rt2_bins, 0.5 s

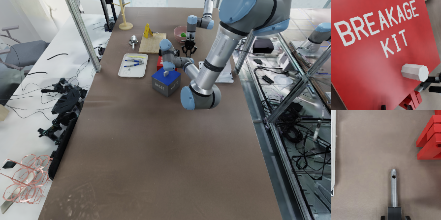R 215 -182 25, 2 25 -97, 100 -10 0, 31. L 322 -17 98, -29 -50 -82, -42 -70 58, 29. Camera 377 1125 1005, 2 -58 -81, -100 -3 0

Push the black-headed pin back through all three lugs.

0 128 128 124 128 128 128 165 128 128 128 128 128 128 168
